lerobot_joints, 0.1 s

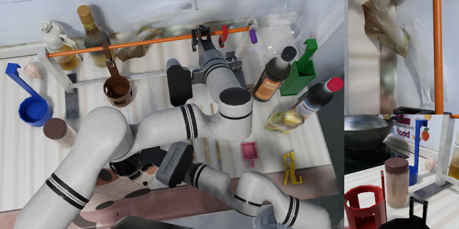R joints 44 95 -145 -107 35 23 18, 282 143 103, 23 87 -44, 97 -25 1, 32. L joints -106 -108 131 41 147 86 2, 573 26 218, 77 27 -58, 54 20 82, 24. Camera 137 6 892, 31 7 -95, 21 -98 0
{"right_j1.pos": 44.1, "right_j2.pos": 95.0, "right_j3.pos": -145.2, "right_j4.pos": -107.0, "right_j5.pos": 35.2, "right_j6.pos": 23.0, "right_j7.pos": 17.6, "right_grip.pos": 51, "left_j1.pos": -106.1, "left_j2.pos": -107.8, "left_j3.pos": 131.3, "left_j4.pos": 40.8, "left_j5.pos": 147.3, "left_j6.pos": 85.7, "left_j7.pos": 2.4, "left_grip.pos": 38}

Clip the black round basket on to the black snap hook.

{"right_j1.pos": 44.1, "right_j2.pos": 95.6, "right_j3.pos": -145.6, "right_j4.pos": -106.2, "right_j5.pos": 35.2, "right_j6.pos": 22.6, "right_j7.pos": 17.6, "right_grip.pos": 0, "left_j1.pos": -96.4, "left_j2.pos": -99.9, "left_j3.pos": 132.7, "left_j4.pos": 61.3, "left_j5.pos": 148.2, "left_j6.pos": 93.9, "left_j7.pos": -2.2, "left_grip.pos": 40}
